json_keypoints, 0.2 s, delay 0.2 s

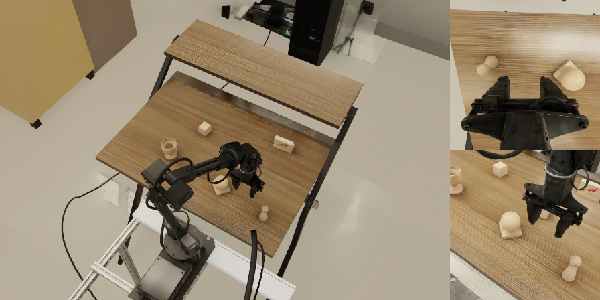R 210 -68 97, -2 -1 -100, -1 100 -1, 39. Camera -331 -321 1102, 50 29 -81, 50 -86 0
{"arm": {"points": [212.4, -67.4, 217.3, 210.6, -98.0, 97.5, 209.9, -38.8, 97.1]}}

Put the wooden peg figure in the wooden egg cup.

{"arm": {"points": [204.3, -117.9, 217.9, 204.3, -145.8, 97.7, 205.6, -88.2, 98.1]}}
